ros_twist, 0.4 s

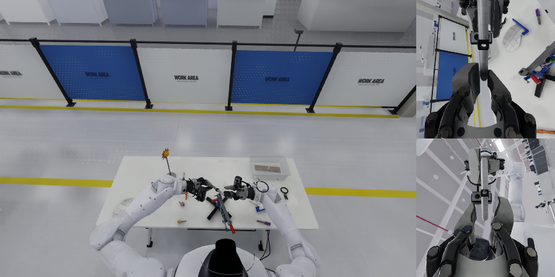R 417 -37 405, -3 98 21, -55 16 -82, 31. L 443 38 407, 23 -91 -34, -56 16 -81, 11. Camera -101 44 1323, 70 2 -71, 3 -100 0

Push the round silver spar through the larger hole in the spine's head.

right_twist: {linear: {x: 0.000, y: -0.001, z: 0.000}, angular: {x: 0.00, y: 0.00, z: 0.00}}
right_gripper: {position: 0.032}
left_twist: {linear: {x: 0.001, y: -0.001, z: -0.001}, angular: {x: 0.00, y: 0.00, z: 0.00}}
left_gripper: {position: 0.000}
